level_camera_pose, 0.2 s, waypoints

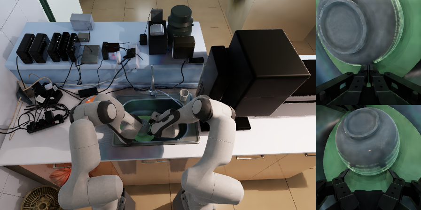R -43 1346 627, -48 87 6, 38 15 91, 69. L -183 1348 666, 13 95 27, -36 30 -88, 1. Camera 1400, 1 85 53, 100 -1 0
R489837407452587506538515591069 L454837417513595527464530412001

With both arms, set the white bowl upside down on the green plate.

R482839409449586506536515592069 L461839415517595525463530412000
